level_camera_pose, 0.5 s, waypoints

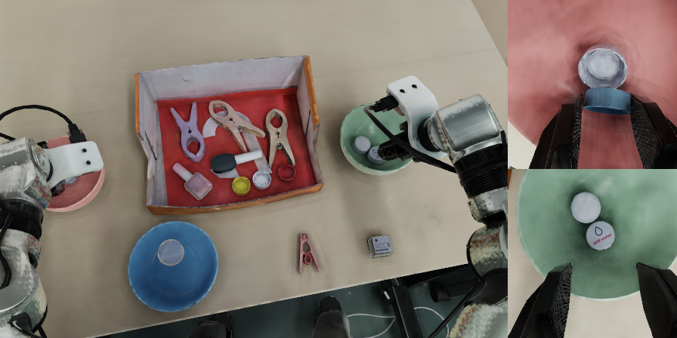R 227 585 297, -15 94 30, 91 2 41, 45. L -332 635 263, -19 95 26, 35 32 -88, 32. Camera 665, 0 91 41, 100 0 0
R557646324485594530591502541045 L417659316481595526535532412032

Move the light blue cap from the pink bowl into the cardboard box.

R557646324485594530591502541044 L421634312489595529544531416000
